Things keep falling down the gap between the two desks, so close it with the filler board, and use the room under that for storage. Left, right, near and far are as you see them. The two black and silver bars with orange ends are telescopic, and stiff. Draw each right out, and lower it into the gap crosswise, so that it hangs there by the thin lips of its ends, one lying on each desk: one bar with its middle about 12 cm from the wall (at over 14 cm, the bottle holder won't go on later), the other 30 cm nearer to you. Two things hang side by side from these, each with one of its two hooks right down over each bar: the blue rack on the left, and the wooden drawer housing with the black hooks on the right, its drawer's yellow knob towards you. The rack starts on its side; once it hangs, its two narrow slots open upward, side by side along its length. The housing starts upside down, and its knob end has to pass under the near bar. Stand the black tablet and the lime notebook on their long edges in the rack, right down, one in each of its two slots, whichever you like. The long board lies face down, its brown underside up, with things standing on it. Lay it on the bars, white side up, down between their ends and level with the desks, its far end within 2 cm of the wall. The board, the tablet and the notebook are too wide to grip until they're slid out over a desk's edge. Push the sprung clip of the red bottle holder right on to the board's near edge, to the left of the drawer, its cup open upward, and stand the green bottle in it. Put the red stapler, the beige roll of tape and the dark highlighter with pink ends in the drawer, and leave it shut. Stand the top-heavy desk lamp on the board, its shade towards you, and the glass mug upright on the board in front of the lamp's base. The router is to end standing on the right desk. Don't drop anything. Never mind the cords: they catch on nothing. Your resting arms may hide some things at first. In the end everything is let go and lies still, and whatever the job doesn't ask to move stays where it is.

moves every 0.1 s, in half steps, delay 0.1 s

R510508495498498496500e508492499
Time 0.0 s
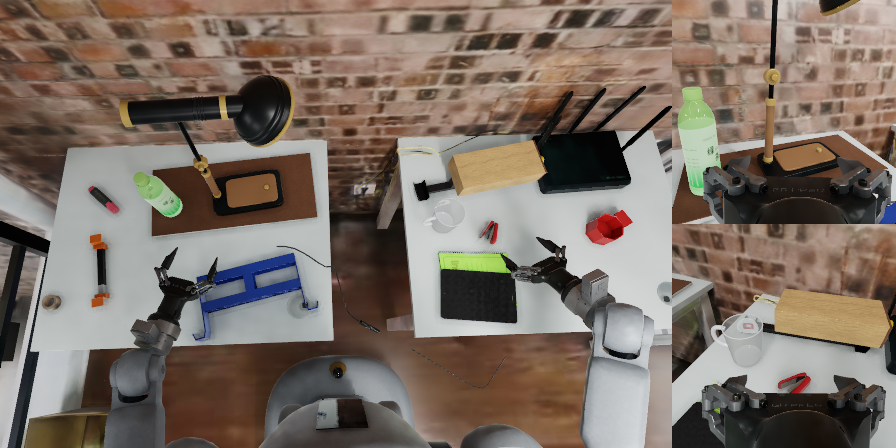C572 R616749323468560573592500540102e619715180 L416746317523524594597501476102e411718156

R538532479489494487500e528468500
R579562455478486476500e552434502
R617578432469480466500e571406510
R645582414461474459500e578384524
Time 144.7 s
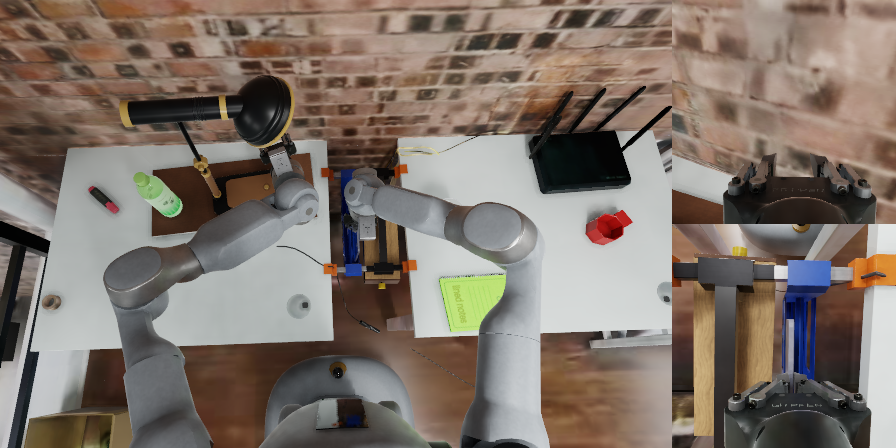C572 R517797341496600502400496498006e575666299 L455747401470544585593495536041e410687282

R504518498
R504516498
R500518498e484500503
R498520496e482500503
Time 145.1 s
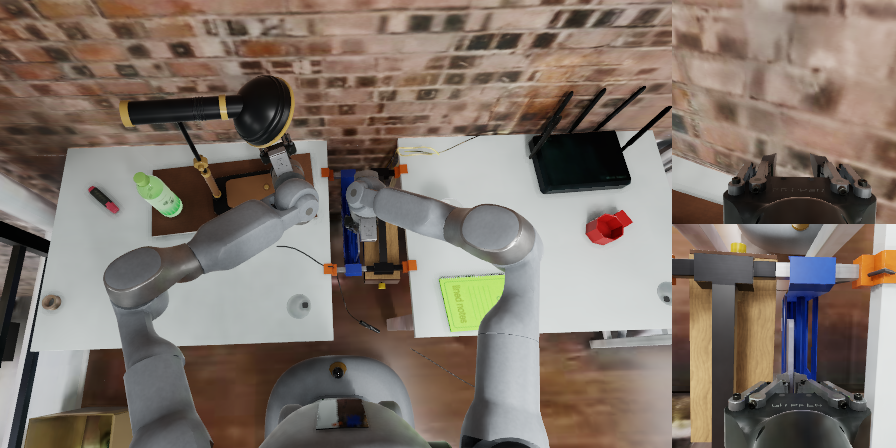C572 R517800341495600502400495498006e575667298 L455747401470544585593495536041e410687282

R502512498
R502504500
R500504498
R500504498
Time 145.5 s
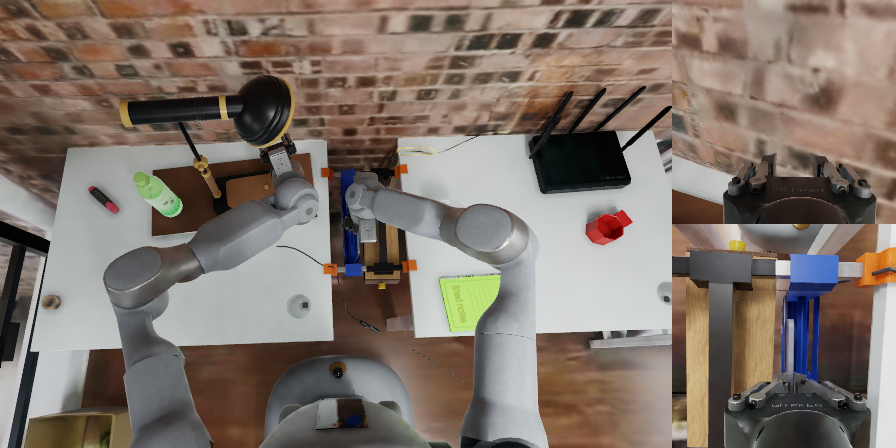C572 R517802342495600502400495498006e573667299 L455747401470544585593495536041e410687282

R500504496
R500504496
R500504496
R500502496
R500502496
R500502496
R500502496
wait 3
R500502498498500500514
R500502498498500500510
R500500500500500500507
R500496506
R500496506
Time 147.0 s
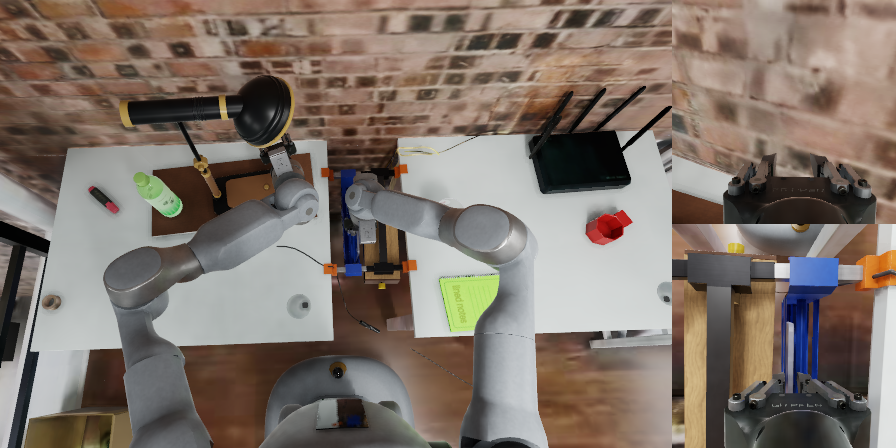C572 R517803340495600501400495498015e573667299 L455747401470544585593495536041e410687282

R502498504
R502462504
R500428502
R496410504
R496412500
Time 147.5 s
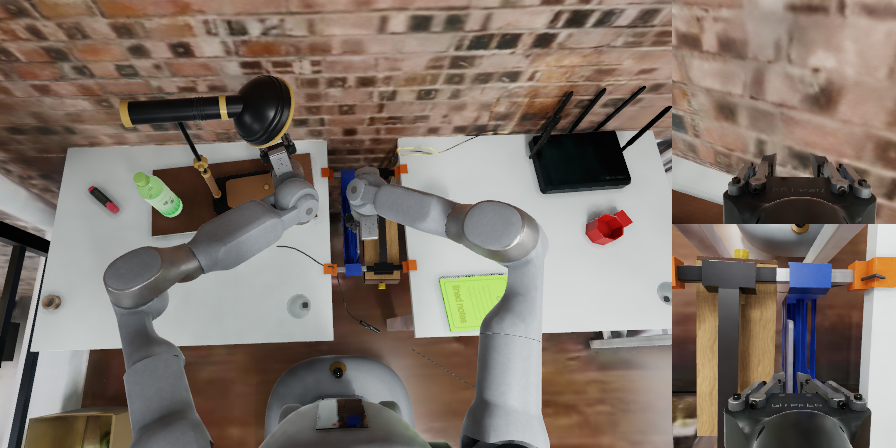C572 R517793341495600501400495498015e575662299 L455747401470544585593495536041e410687282

R498448498
R496482500
R500502494
R500502494
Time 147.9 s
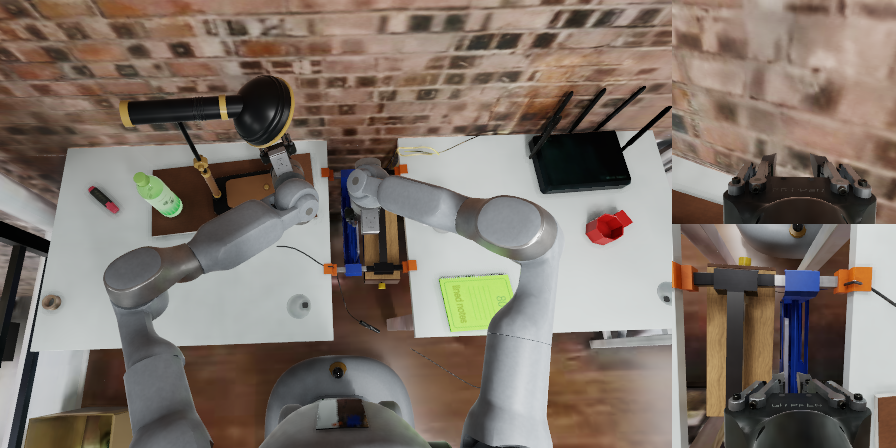C572 R517784342495600502400495498015e577655298 L455747401470544585593495536041e410687282

R500502496
R500502496
hold
hold
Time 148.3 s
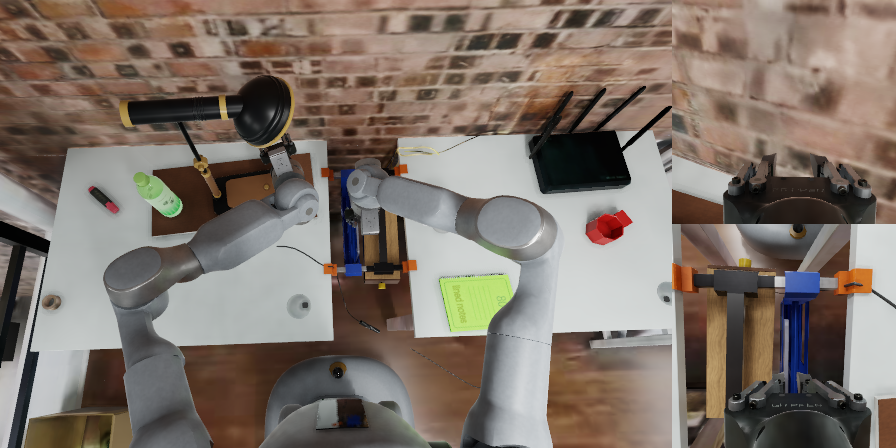C572 R517785341495600501400495498015e578655298 L455747401470544585593495536041e410687282

hold
R527496488502500500517
R554494478504500500517
R570492474504500500512
R568490470504500500519
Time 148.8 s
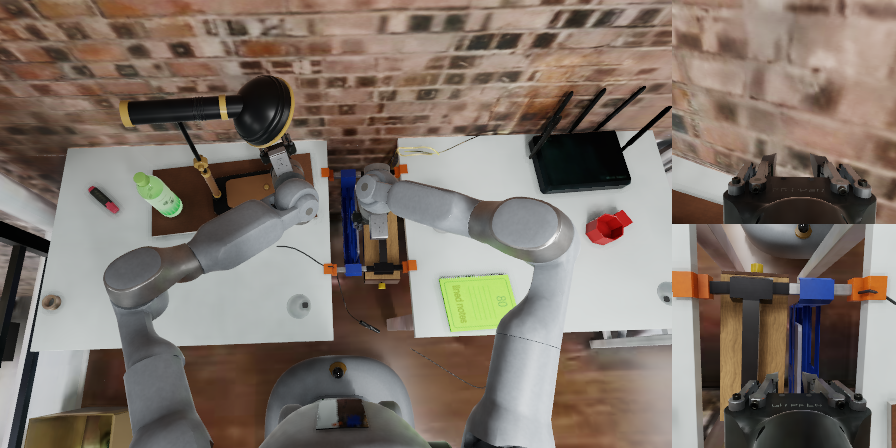C572 R524784339495600503400495498029e584653296 L455747401470544585593495536041e410687282

R568490470504498500517
R566492471504498500511
R566492471506500500516
R566490469506500500514e550470468
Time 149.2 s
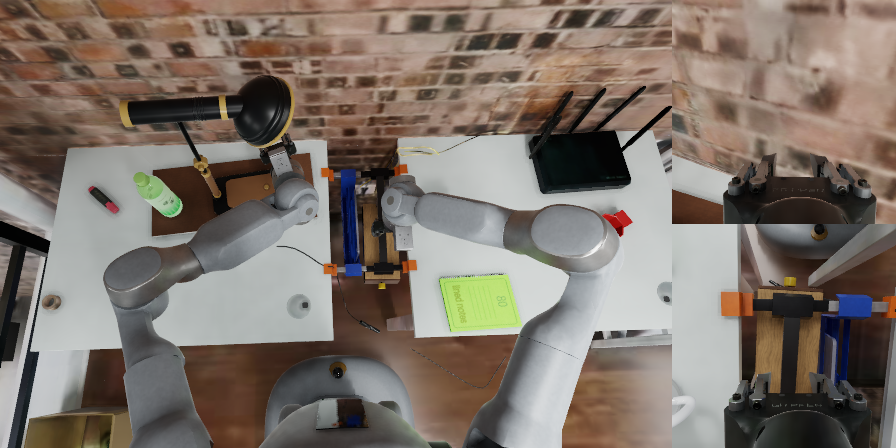C572 R537782333496600507400496497048e596648291 L455747401470544585593495536041e410687282

R566490469504500500510e548470468
R568490472504498498513
R568492472504498500511
R566492471504500500507
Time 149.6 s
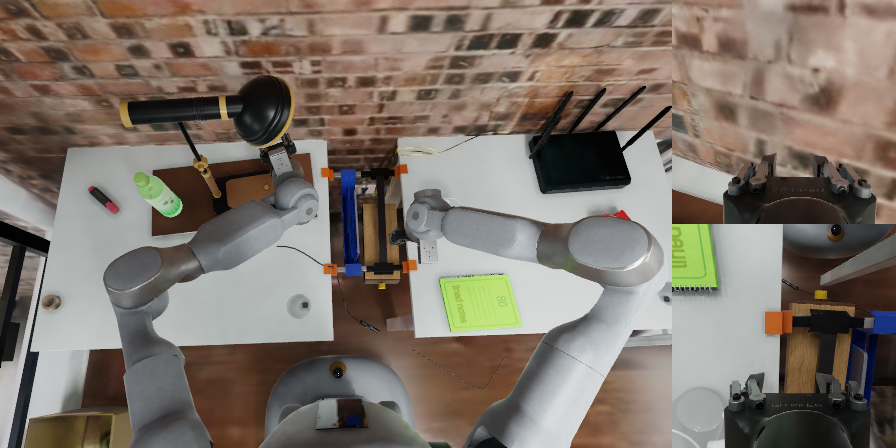C572 R551781328497599511400497496066e607643284 L455747401470544585593495536041e410687282

R568492470504500500510
R566490471506500500509
R566490471504500500506
R564492469504500500507
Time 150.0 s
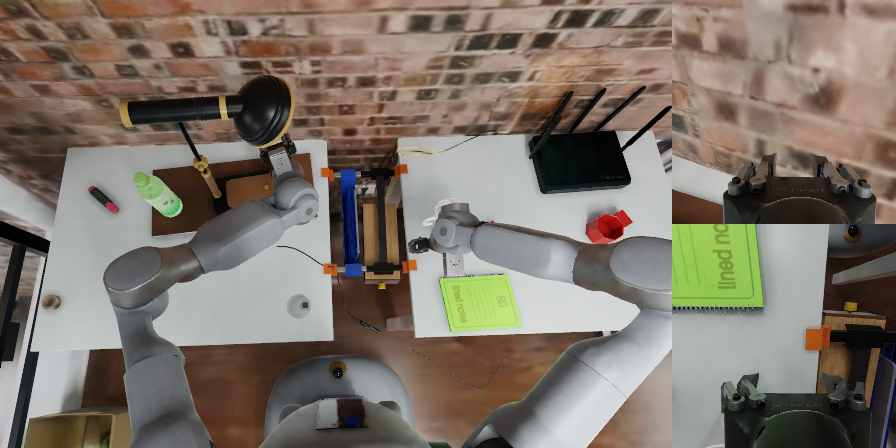C572 R565779322497599514400498496077e618641274 L455747401470544585593495536041e410687282

R566490471506500500506
R564492469e543486442
R564492471504500500500e539486441
R566490475
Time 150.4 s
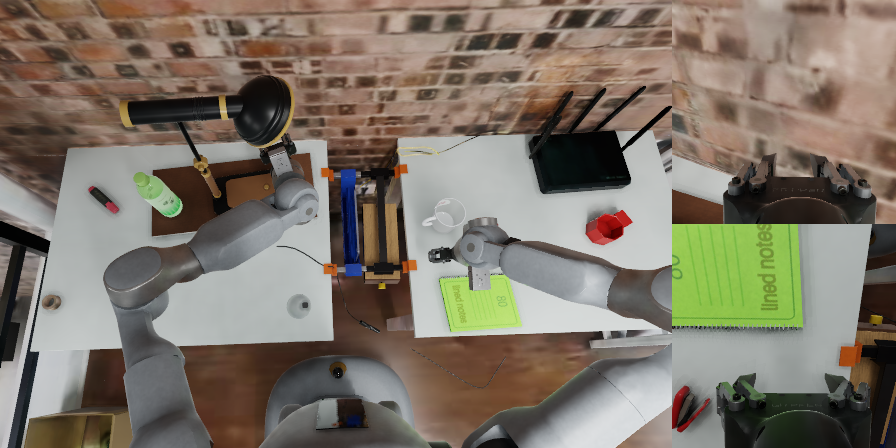C572 R578778317498598518400499495083e627639263 L455747401470544585593495536041e410687282

R558492471504500502500
R537494483
R529496484
R529494490502500500500
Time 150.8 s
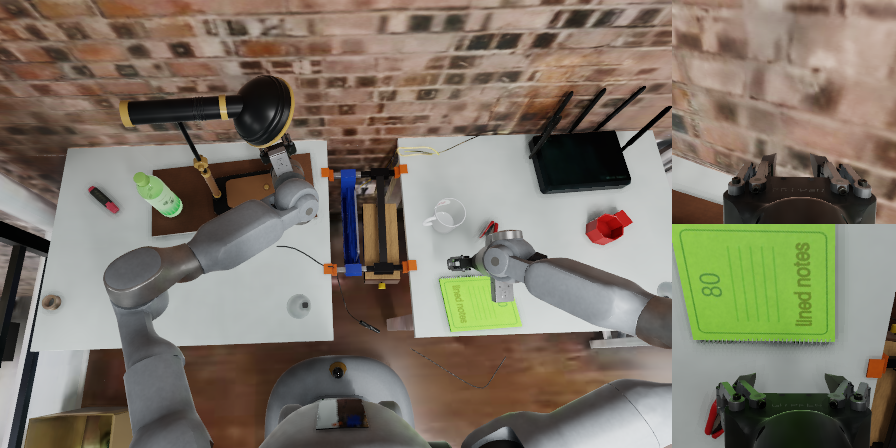C572 R589776312498598520400499495083e634639251 L455747401470544585593495536041e410687282

R531496487
R523498488502500500500
R519498492
R515498493
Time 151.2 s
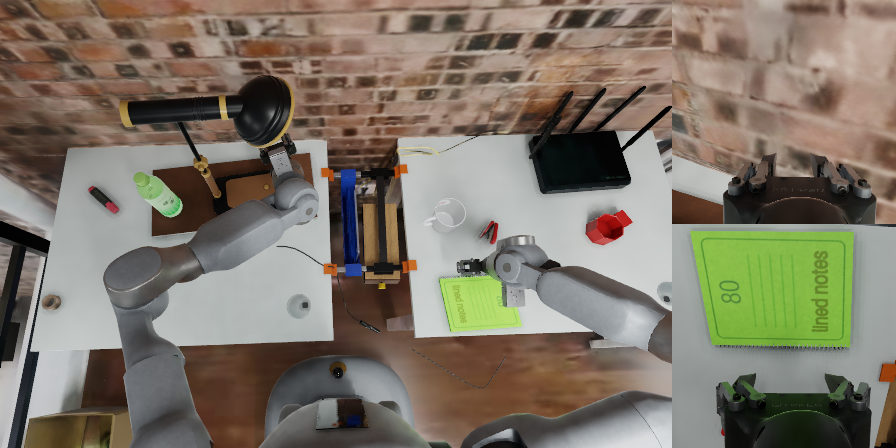C572 R594776310499598521400500495083e638640245 L455747401470544585593495536041e410687282

R514496495502500500500e503492486
R514498495e501490488
R513498493
R512498495
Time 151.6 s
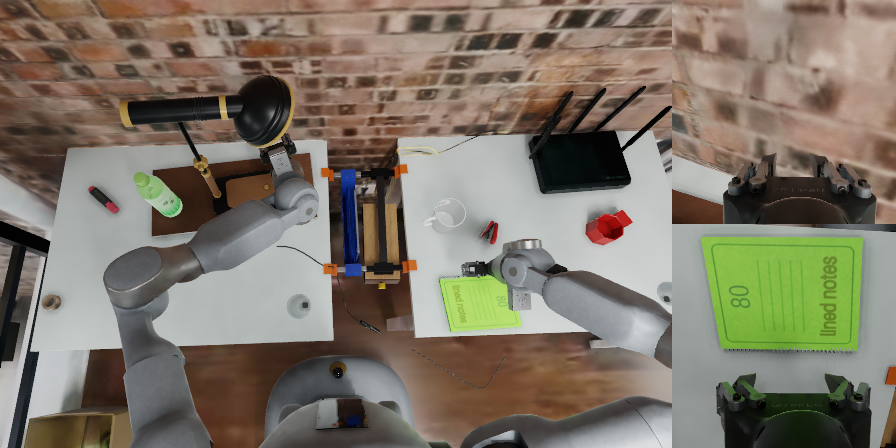C572 R597775309499597522400500495083e639640242 L455747401470544585593495536041e410687282

R506498496
hold
hold
hold
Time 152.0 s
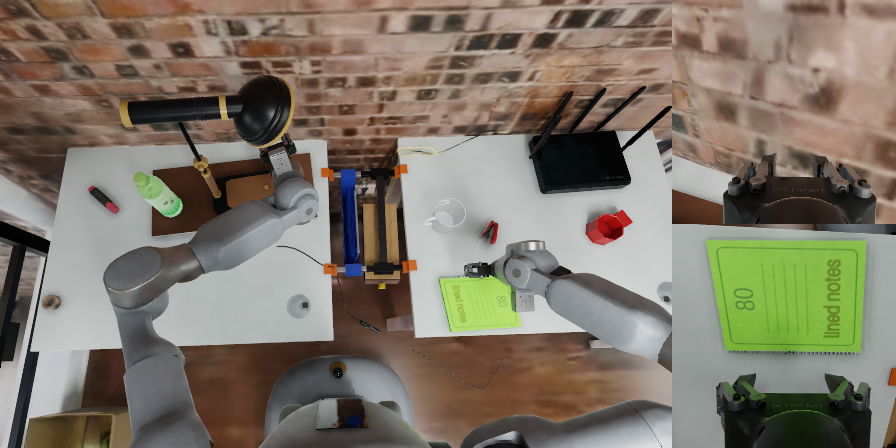C572 R598775308499597522400500495083e639640240 L455747401470544585593495536041e410687282

hold
R500498502502500500500
R502496504
R502520504
R502538504
R502542500
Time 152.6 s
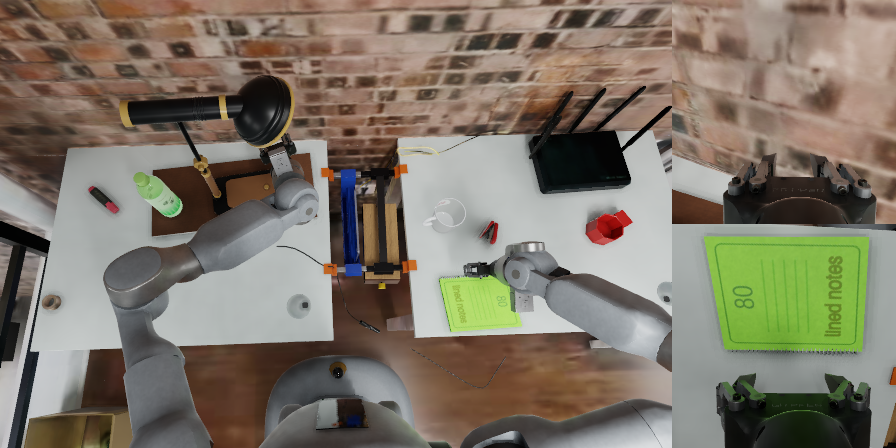C572 R598777309499597523400500495083e639641241 L455747401470544585593495536041e410687282

R502534500
R502522502
R500518502
R500516504
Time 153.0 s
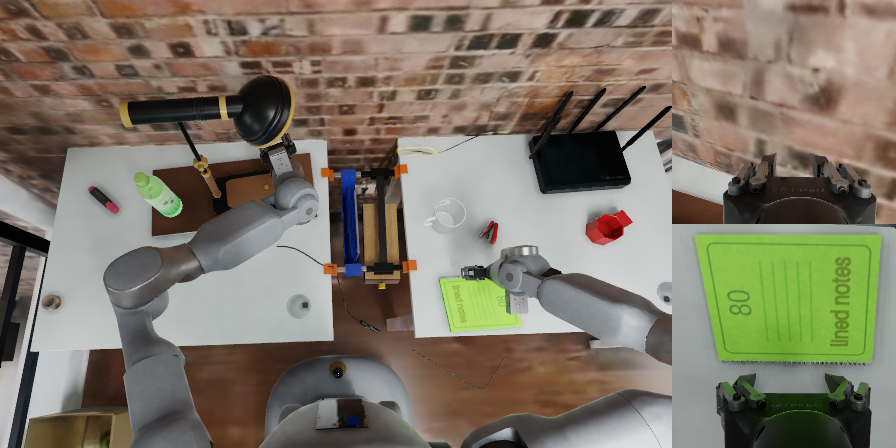C572 R599783309499597523400500495083e638642246 L455747401470544585593495536041e410687282

R500516502
R500514504
R500514504
R500510502
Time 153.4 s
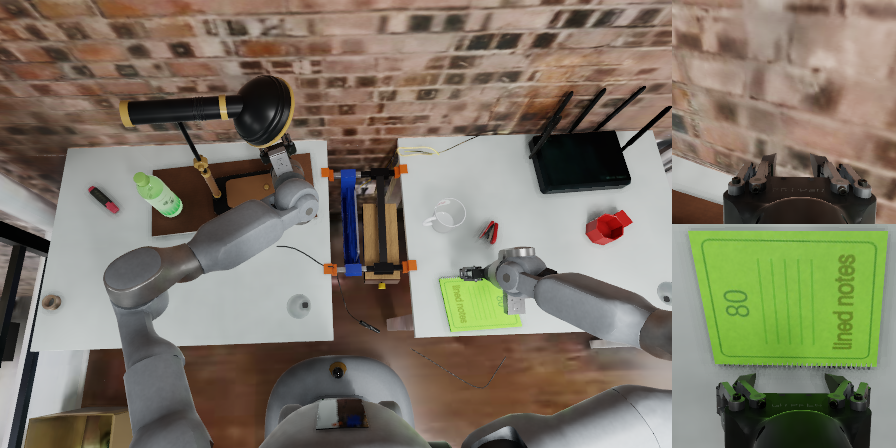C572 R599787309499597523400500495083e637643249 L456747401470544585593495536041e410687282

R500508502
R500506504
R500504504
hold
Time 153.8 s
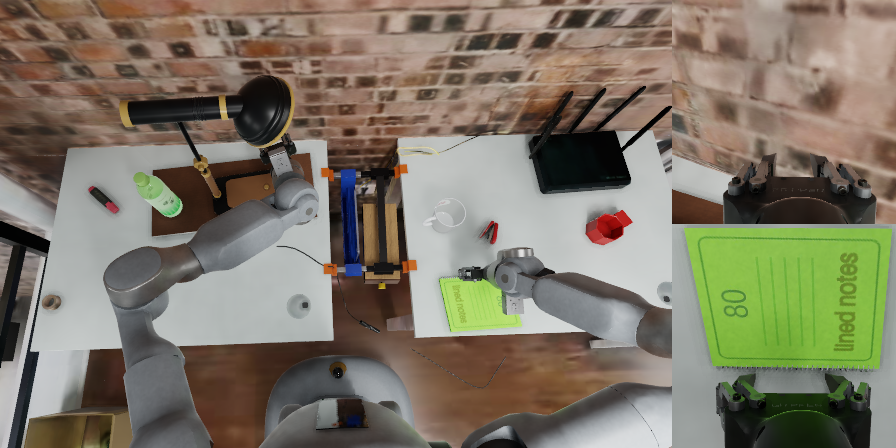C572 R599788309499597523400500495084e636644250 L456747401470544585593495536041e410687282

hold
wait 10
R501502490
R503500482
R506500473500502500500
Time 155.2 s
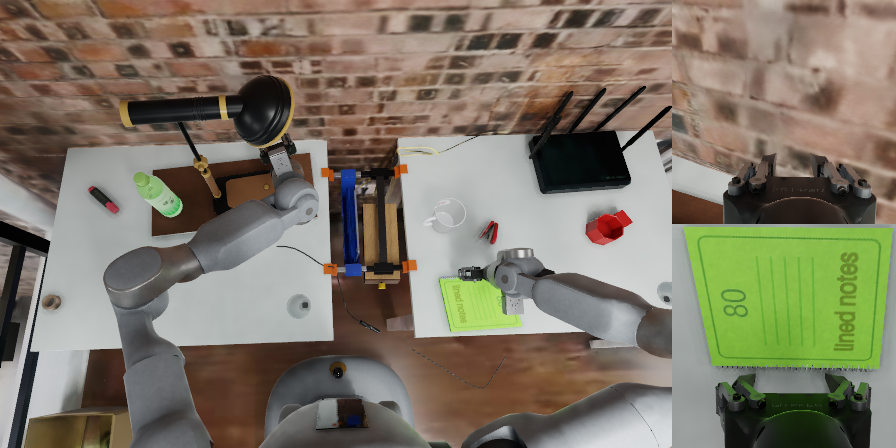C572 R599788308499597524400500495084e637644249 L456747401470544585593495536041e410687282

R506500475500504500500
R508502477500512500500
R512504475498518500500
R510504473498516500500
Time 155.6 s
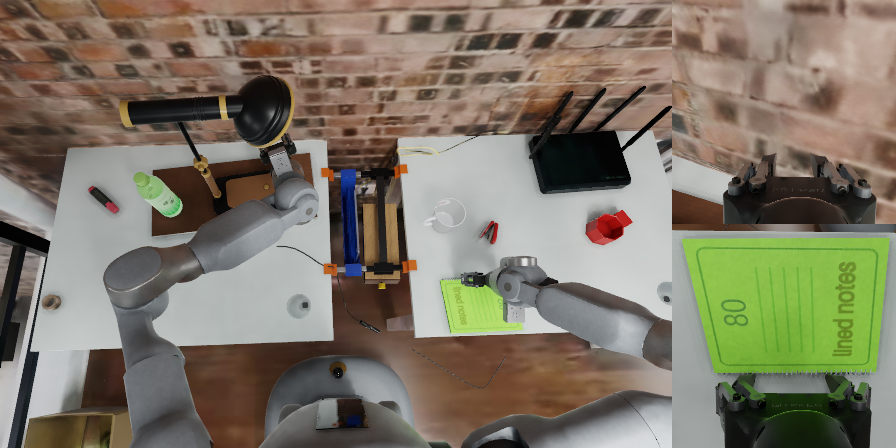C572 R600787305500597525400500501084e639645245 L456747401470544585593495536041e410687282

R510504469498514500500
R507504467498512500500
R505506465496512500500
R501506464496508500500
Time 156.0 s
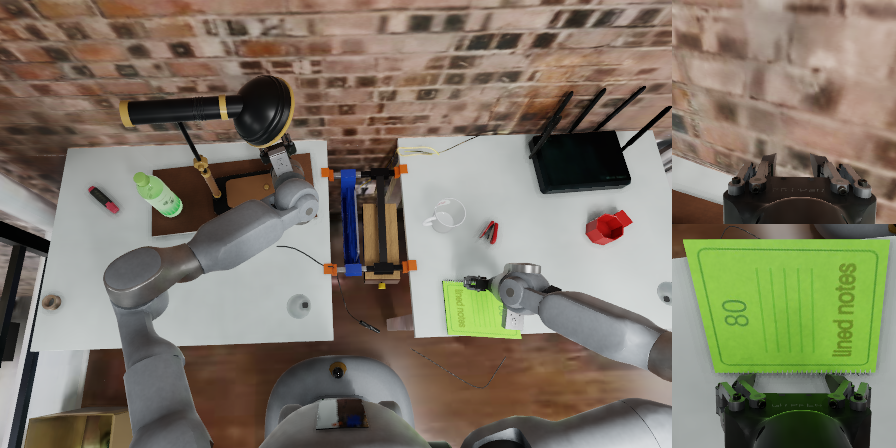C572 R602787302502597525401500510084e641646240 L456747401470544585593495536041e410687282

R499506464
R497508462
R495508460
R493508458496496500500
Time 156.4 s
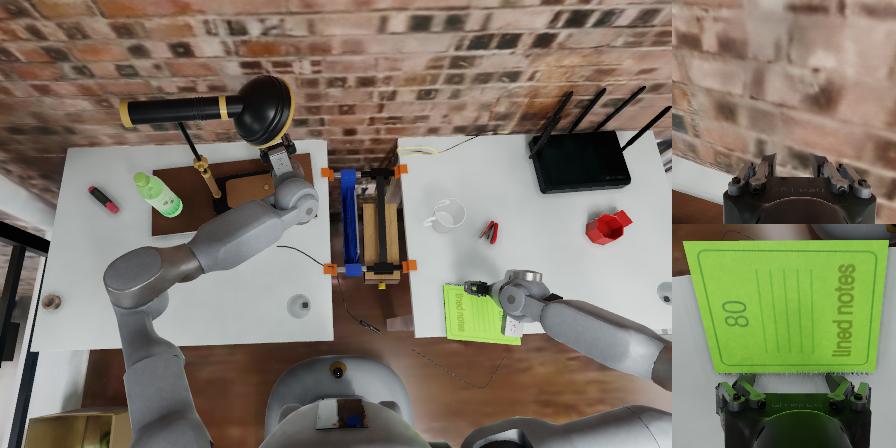C572 R601787298503597526401500512084e642647236 L456747401470544585593495536041e410687282

R490510457494492500500
R493510464494496500500
R496512470494498502500
R496488478494500502500
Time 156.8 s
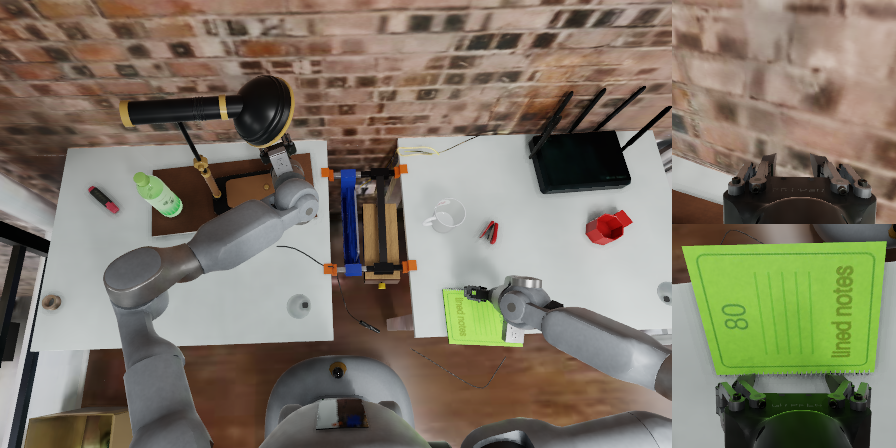C572 R601786296503596527400500509084e643648232 L456747401470544585593495536041e410687282

R497462484492500501500
R498442506e508494453
R500434520
R499462510
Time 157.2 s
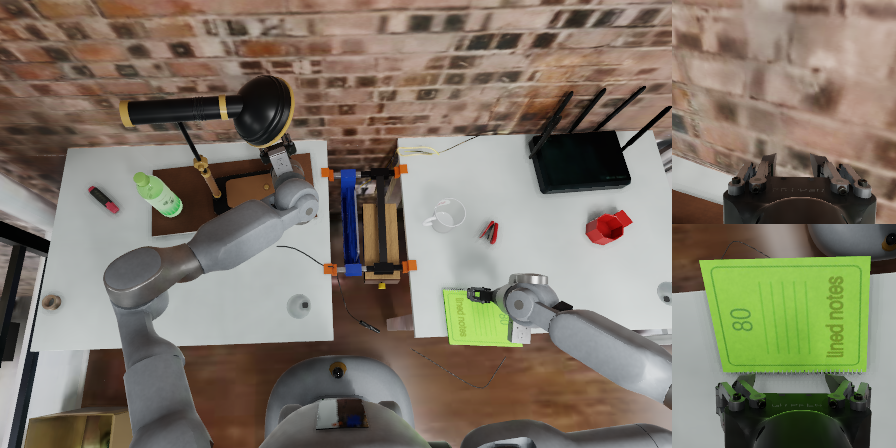C572 R601779293502597522400500509084e645648226 L456747401470544585593495536041e410687282

R499486508
hold
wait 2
R502500498e500500496
R505500492498506502500e500496496
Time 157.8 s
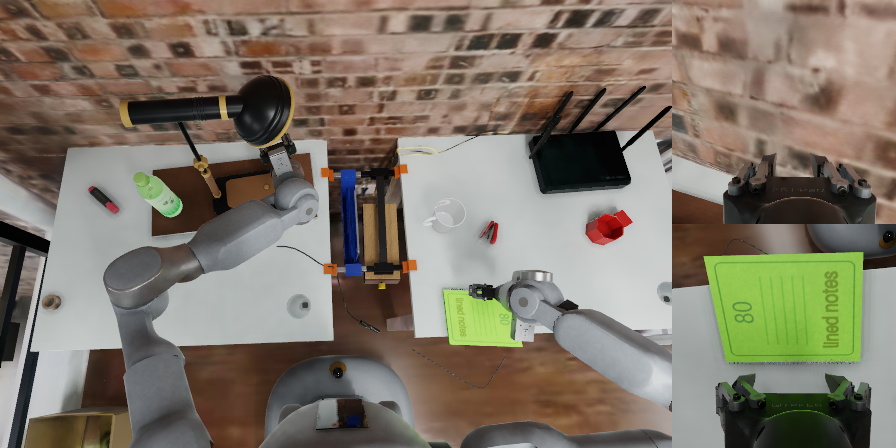C572 R601776294502597523400500509084e645647223 L456747401470544585593495536041e410687282

R513500485494512502500e500490494
R520498480492518503500e498484494
R530496475490524503500e497478490
R535494467488528503500e497474486
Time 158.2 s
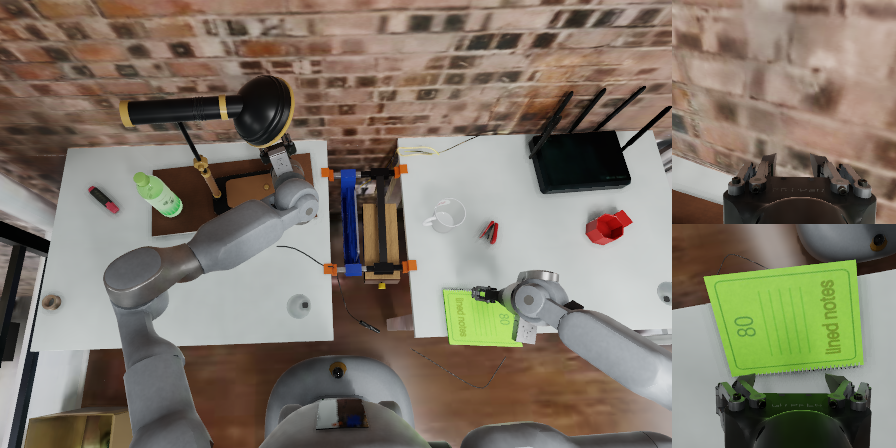C572 R602776290501598518402498519084e645646222 L456747401470544585593495536041e410687282

R541492463488534503500e496472480
R543490458488540505500e496470474
R542486452487544507500e495468468
R542482450487548509500e493470464
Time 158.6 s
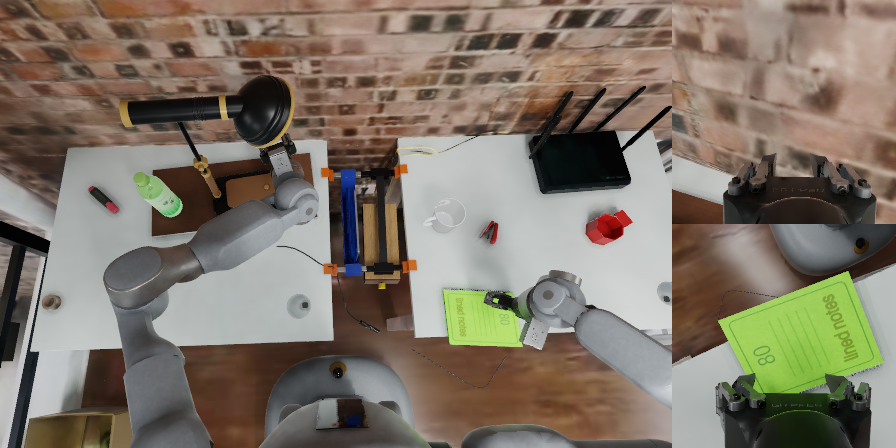C572 R608774281500600507411496545084e644640217 L456747401470544585593495536041e410687282

R536482449487552511500e493472458
R530482447487554511500e494478452
R522480450487556515500e494482446
R510480453490558519500e491488443
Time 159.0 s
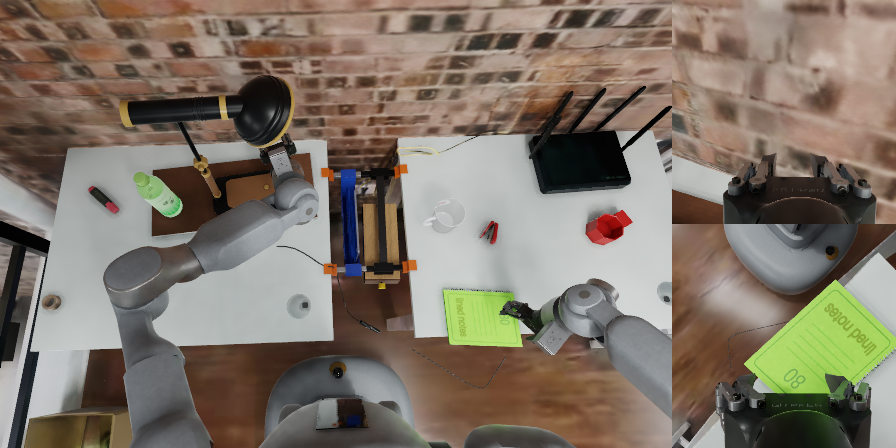C572 R612770270490600498435495576084e643635209 L456747401470544585593495536041e410687282

R503480460490560519500e491492439
R491482465492558523500e491500439
R484482473494556527500e491506439
R478482480494552527500e491512443
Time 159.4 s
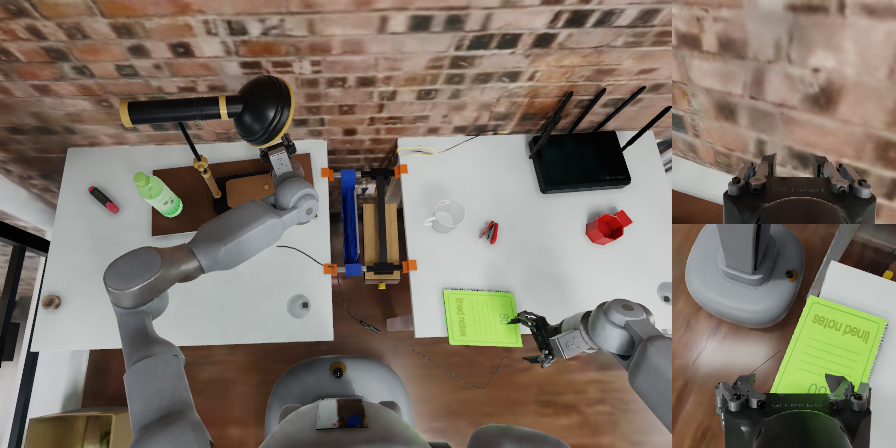C572 R610766262472596498473494596084e641635197 L456747401470544585593495536041e410687282

R475484490494548527500e492518447
R470484496496544528500e492522452
R472486500496538526500e492522456
R476488502498532522500e493522464
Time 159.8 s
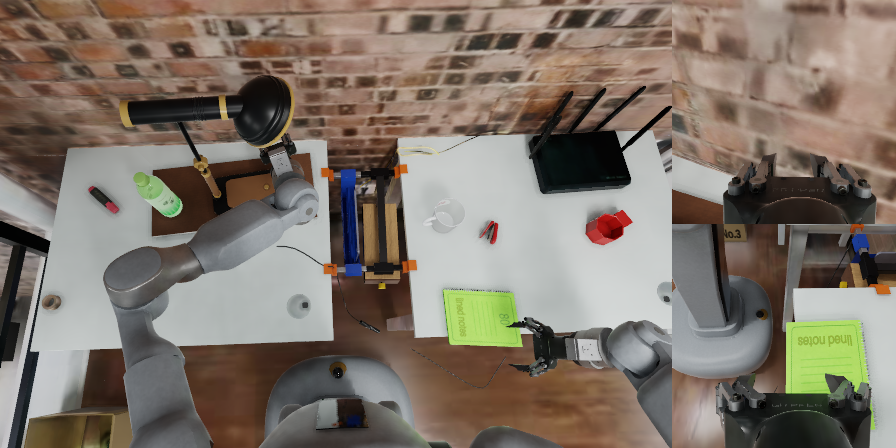C572 R603762260453588507508496600084e639638187 L456747401470544585593495536041e410687282

R480490506499526518500e494518470
R486492505499520514500e496514478
R494496504499512508500e497510488
Re500504494
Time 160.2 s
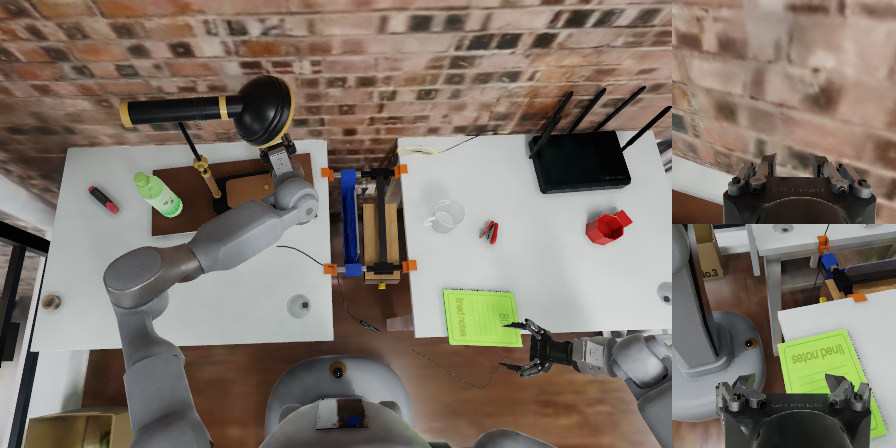C572 R599760262444581514524500597084e638641182 L456747401470544585593495536041e410687282

hold
hold
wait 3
R504498500500504500500e498500496
R518498497496514502500e493500485
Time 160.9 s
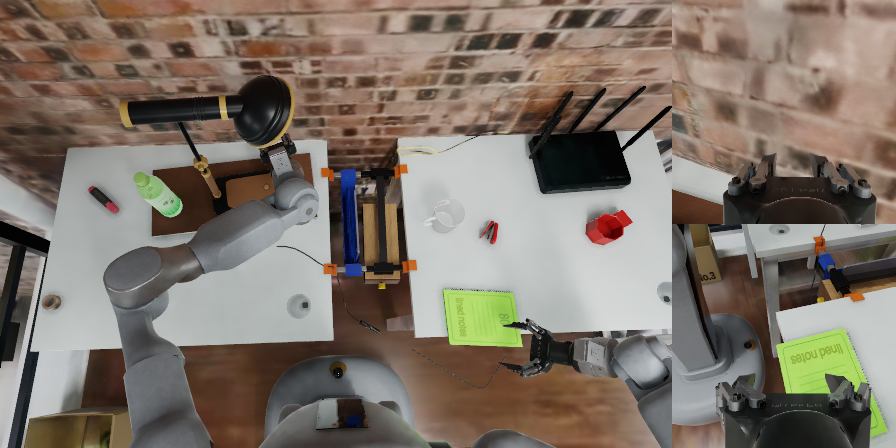C572 R599760262444581515526500597084e638642181 L456747401470544585593495536041e410687282

R534496493495528506500e487504469
R551496490493542511500e480508451
R563496483491556517500e473514438
R566498479492566523500e464524427
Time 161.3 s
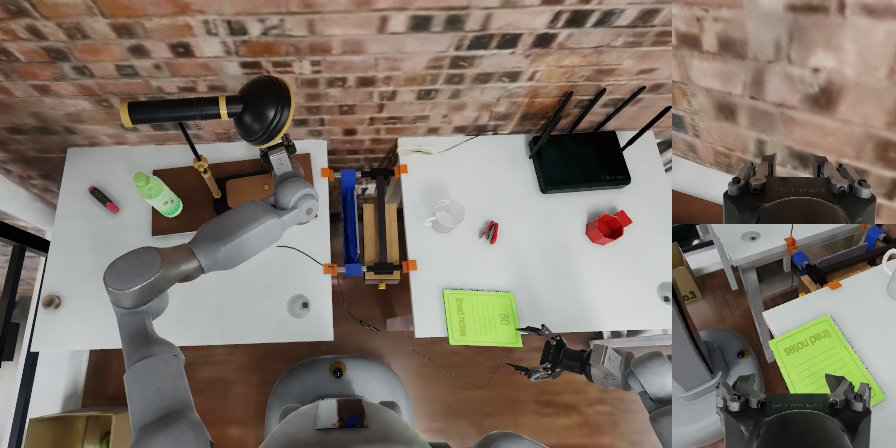C572 R606758261443578525548507587084e635643173 L456747401470544585593495536041e410687282

R566502471490574531500e457536419
R560506467493580541500e449552416
R553514466498582548500e443566414
R539524465501582558500e435582421
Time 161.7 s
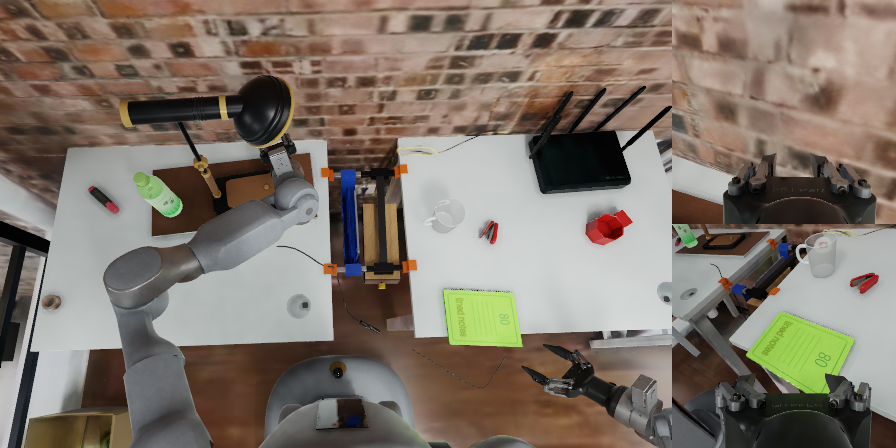C572 R620758256445565553582529549084e626651158 L456747401470544585593495536041e410687282

R524534470505582566500e430596429
R510544475510578569500e425606440
R492552481512572573500e422612452
R479558490514566575500e423616468
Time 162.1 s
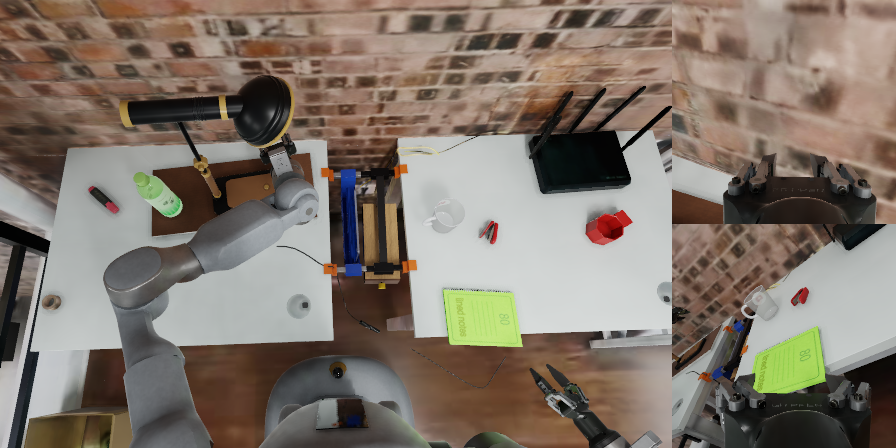C572 R625764250460537584572569504084e611670144 L456747401470544585593495536041e410687282

R466564497518558575500e424614484
R456564506520550571500e430610498
R451564512517542565500e434600507
R449558518517534555500e441586513
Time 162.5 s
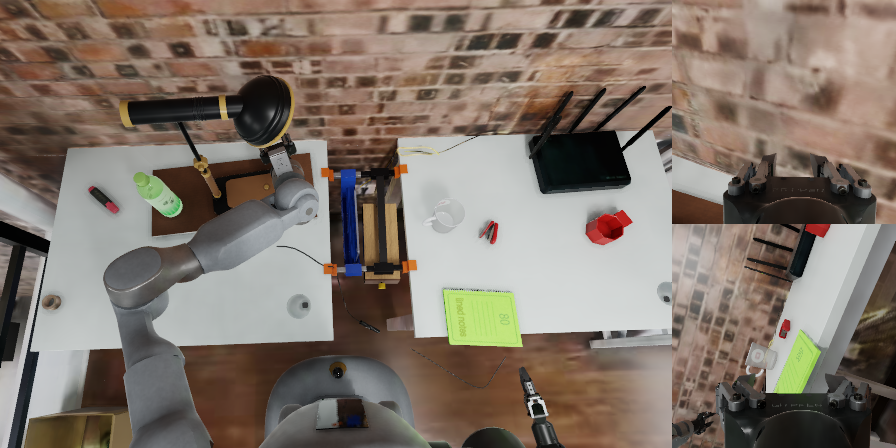C572 R619777249486510599526596494084e597692141 L456747401470544585593495536041e410687282

R455548520514526545500e453570516
R463536515511518533500e465550515
R477522510505510518500e481528510
R490510505500504506500e492510503
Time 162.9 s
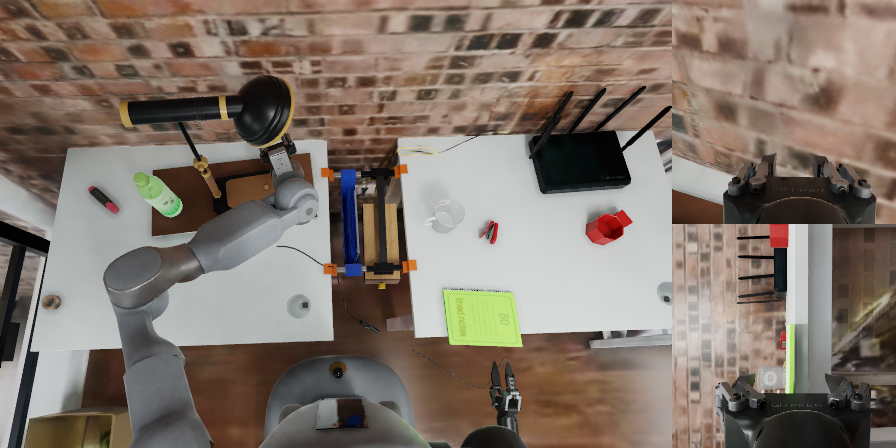C572 R611785252502499600496600501084e588705143 L456747401470544585593495536041e410687282

hold
hold
hold
hold
R500498500502500500460
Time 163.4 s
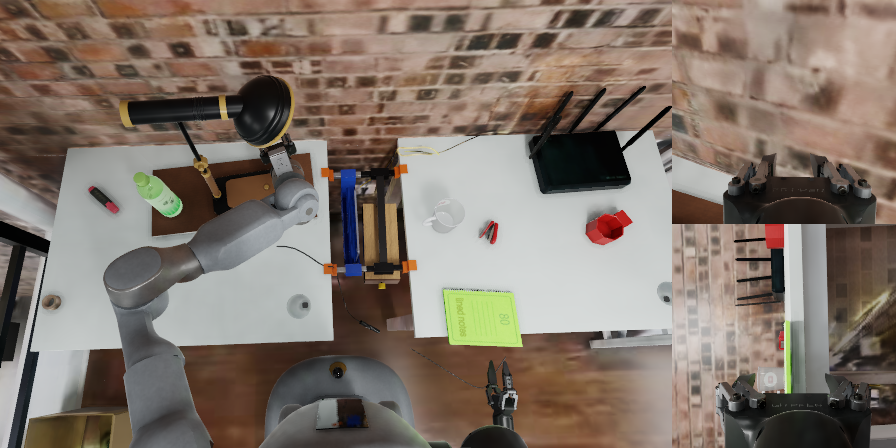C572 R610786253503499600495600501084e587706143 L456747401470544585593495536041e410687282

R500496504502500498460
R498498504502500498463
R498498502502500500481
R498500502500500500492
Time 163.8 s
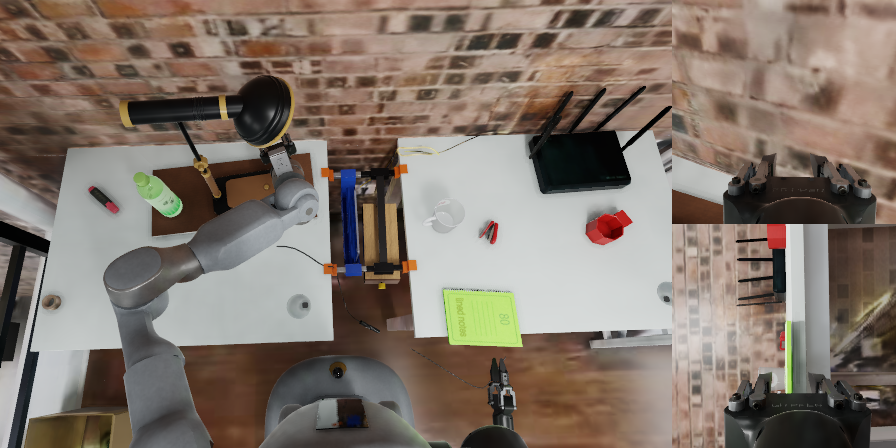C572 R610786253503498600495600502041e587706143 L456747401470544585593495536041e410687282

R500500500
R500498522
R501498540
R502494546
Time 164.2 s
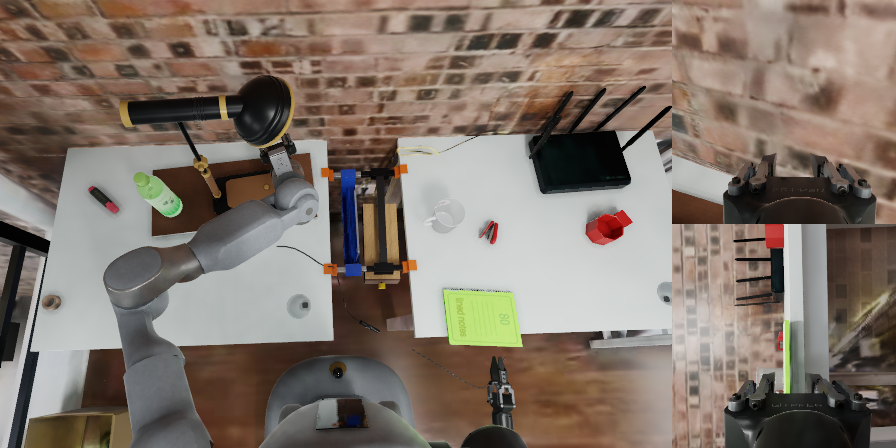C572 R610786255504499600495600501037e587707144 L456747401470544585593495536041e410687282

R503494538
R502496528
R501496518e517502509
R501498516e517502509
